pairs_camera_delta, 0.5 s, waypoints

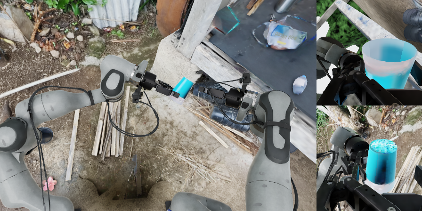R 180 -70 866, -89 -29 35, 36 -1 93, 85. L 84 -52 902, 91 40 11, 1 -29 96, 71. Camera 1241, 15 -47 -87

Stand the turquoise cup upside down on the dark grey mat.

R: position x=-57 y=-12 z=+24 rotation rx=+1.3 ry=+0.7 rz=+0.5 grip=-5 | L: position x=+0 y=+0 z=+0 rotation rx=+0.0 ry=+0.0 rz=+0.1 grip=-40
